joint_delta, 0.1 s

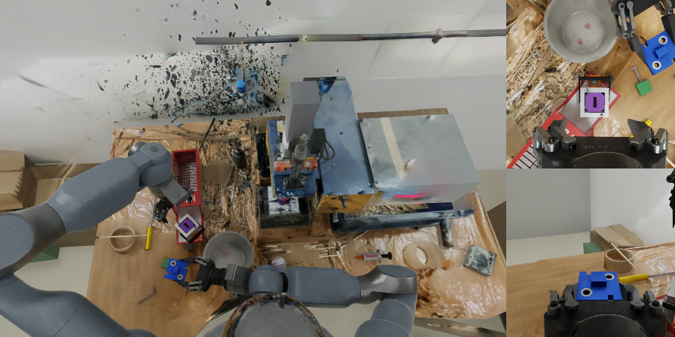R joints -26 61 -54 116 39 -20 10, 274 238 113, 24 90 -36, 96 -27 -1, 60. L joints 107 49 -65 -101 -26 -8 63, 437 232 185, -3 -2 -100, -68 73 1, 88. Camera 48 24 1187, 47 -3 -88, -5 -100 1

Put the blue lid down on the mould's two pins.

R517540506474557494622458 L500500500500500500500501
